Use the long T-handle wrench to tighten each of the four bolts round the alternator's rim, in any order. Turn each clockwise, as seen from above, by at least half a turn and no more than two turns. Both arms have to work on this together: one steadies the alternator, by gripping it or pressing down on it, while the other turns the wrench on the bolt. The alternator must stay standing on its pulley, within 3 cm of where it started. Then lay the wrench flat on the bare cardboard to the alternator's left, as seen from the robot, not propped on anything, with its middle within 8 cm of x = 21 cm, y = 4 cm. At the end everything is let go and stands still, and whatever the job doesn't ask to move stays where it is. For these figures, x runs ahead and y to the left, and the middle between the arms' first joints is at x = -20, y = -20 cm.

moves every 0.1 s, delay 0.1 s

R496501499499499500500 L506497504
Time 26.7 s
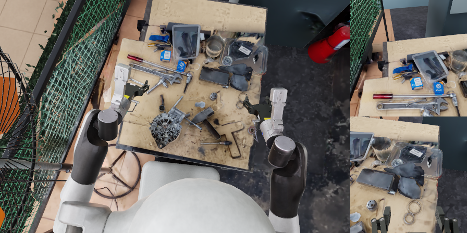C576 R578719322498558581600501502070e586710196 L465717340522558578596503471070e418706224

R493503499497497500500 L512494507501501499500
R488504498495495500500 L522488512502502499500
R485505498495493500500 L528486516502502499500e508501528
R485505499495493500500e516494510 L529485516502502498500e507499529
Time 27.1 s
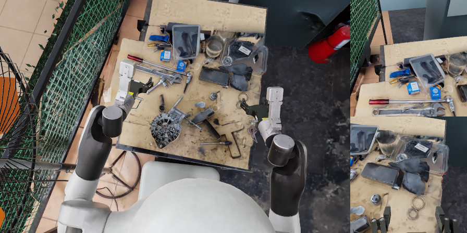C576 R574721321494563578600501507070e588710198 L471714343523557579595502470070e421707229

R486506498494494500494e517494512 L527485516502503499500
R487505498494494499494 L529484517502503499500
R485505498494493499495 L531483518502503498500
R493503500497495498500 L520489512e504496520
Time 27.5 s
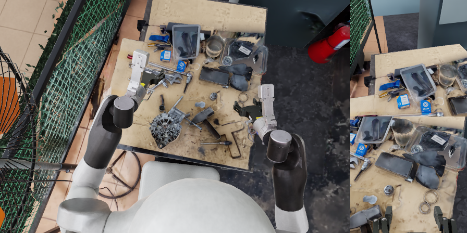C576 R567724320486569571599504516065e595707202 L482708350527555579594501467070e425707240

R493504500497496498500 L520489511502501499500e502494521
R486506498494494500500 L523487515502502500500
R485506498493493499500e526482520 L531483517502503499500
R495502501497496498500 L519489510
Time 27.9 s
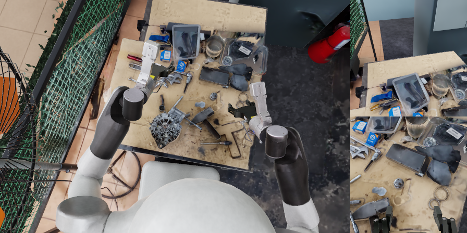C576 R561726318480574564597506524064e603703207 L492703355530552580593501464070e428705249

R491504500496494499494 L518489505499504501500e501490521
R480509496492491500494 L522487505497506503500e501485529
R477509497491490499494e521476532 L517483499495510506500
R479508498491489498500e520473535 L511485490492512507500
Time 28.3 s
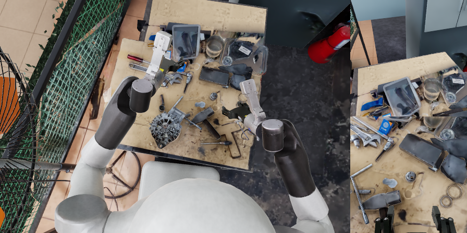C576 R554730317473580554594509533059e609697215 L500699356535556575590501457070e430700259

R481507499491489498495 L504485488491512508495
R479507499491490499500 L500486489491512510495e460440540
R477507499492490499494 L499485490492512511495e467435536
R478507499492489499500e504473536 L498485490492511511500
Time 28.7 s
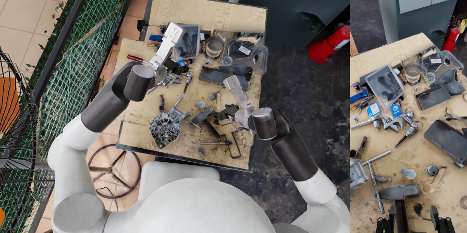C576 R544734314467587537588514546054e614688229 L505695349542571557580501440065e420682273

R478508499491489499495e501473536 L499485490492511510500
R481508500492490498500 L501486489491512510500e486424521
R480510500493491499495 L499485488491512510495e491417516
R480513499493492500500 L496484488492511510495
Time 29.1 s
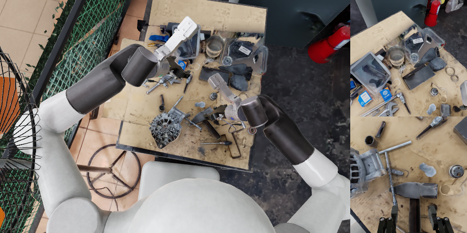C576 R535738312463591520580521556048e613680242 L507691342541584537567500426063e413655283

R483515499494492500494 L491487483493510512494
R483516498494493500495 L487490477494510514500
R484517498494493499494e486486524 L484491473494510514495
R483517498494493499500e485484526 L482493472495509515500
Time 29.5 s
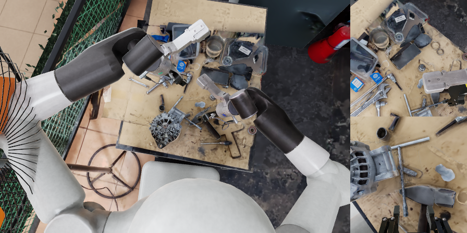C576 R527745311461592506573527562042e608677250 L504688332531593519554499416057e415625284

R492509502497496499500 L487495484498505510500
R492508501497496500500 L488496484498506509500
R490511500496495500500 L487498477495507511500e520458485
R490509500497496499500e488485517 L489496480496506510500e521462485
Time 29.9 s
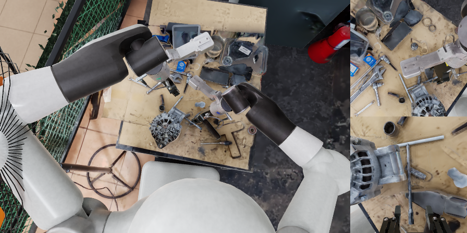C576 R523750310461592497569531565039e604672257 L498686322519598510545501411054e420607279

R493505501499498499495e493482515 L490496486498505508494
R499502503500498499495 L491498487498504507494
R499502502 L494499487497503506500e514482491
R499502501 L494499489498503505500e513483491
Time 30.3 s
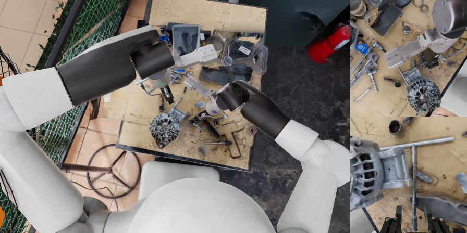C576 R521753310461592494567533567035e600668262 L495685316508600504539501408049e426597275

R498501500499499500500e496486508 L495499493499503504500
R498501500e496482510 L496500494499502503500
R502499504 L497500494499502503500e512487492
R501499502 L497499493499502503500e515484489
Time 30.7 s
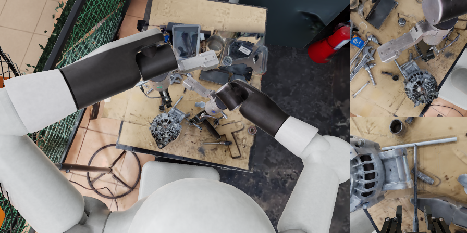C576 R520753309461592492566534567035e599664264 L493685312504600502536500407049e429593273

L495498495499502504500
Re498488505 L496500495499502503500
Re498488505 L499500497e506494495
R502499503 Le506494495
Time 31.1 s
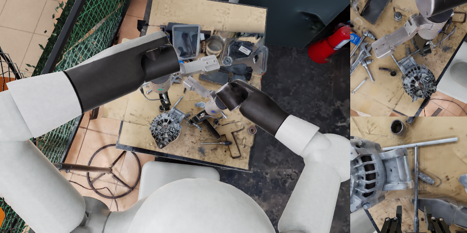C576 R520753309461592492566534567035e599662265 L492685310500600500534500406049e433589270

hold
hold
hold
hold
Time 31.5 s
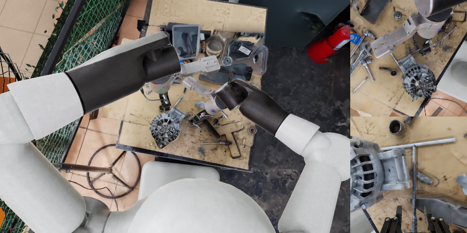C576 R520753310461592492566533567035e599661266 L492685310500600501533501406049e434588269

hold
hold
hold
hold
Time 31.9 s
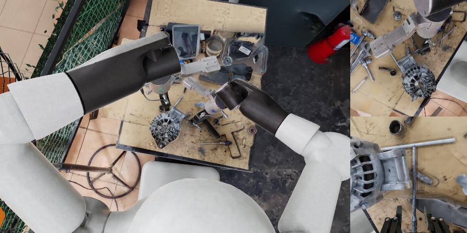C576 R520753310461592492566533567035e598661266 L492685310500600500533501406049e434588269

R497506500500500500495
R494512501500500500495
R491521500500500501488
R490523500501500501491
R492520498500500500494e488505504
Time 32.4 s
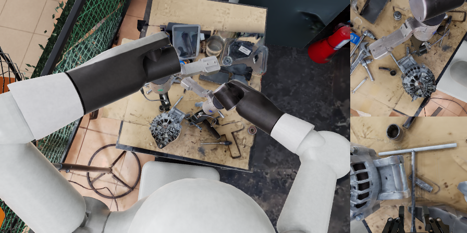C576 R517758311460591494566533567026e596663267 L492685310500600500533501406049e434588269

R493516498e489503505
R495513500
R496511499
R497510498
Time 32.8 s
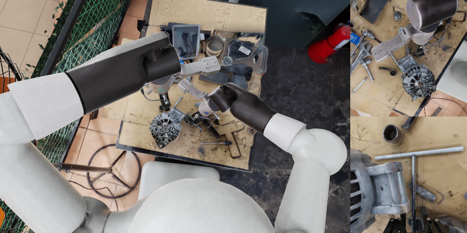C576 R515764311460591494566533567022e592665268 L492685310500600500533501406049e434588269

R497509498
R497508498
R497508498
R497508498
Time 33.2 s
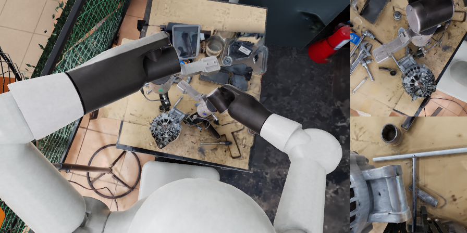C576 R513767311460592494566533567022e590667269 L492685310500600500533501406049e434588269

R498507498
R499504498500499500478
R500502499500499500478
R500501499500500500488
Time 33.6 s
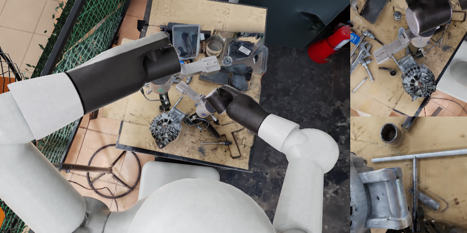C576 R513769311460591493565533568010e589668269 L492685310500600500533501406049e434588269

R500501499500500500493
R500500499500500500493
R500500499500500500493
hold
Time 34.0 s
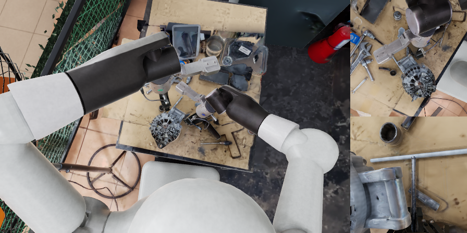C576 R513769311460592493565533568008e589668269 L492685310500600500533501406049e434588269

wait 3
R501498501
R502495502502500499493
R505490507504499497493
R506485511506498496493
R509484519508498495493 Le505495496
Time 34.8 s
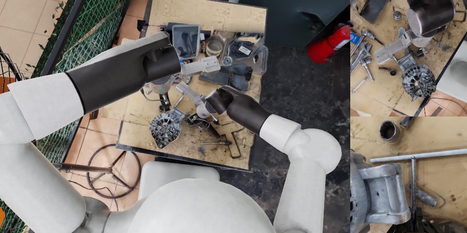C576 R514767311463593496566529569008e590666269 L492685310500600500533501406049e434587269

R512485523508497495493 Le505495496
R515482526509498496493
R517479527509499496493
R512485518506500498493
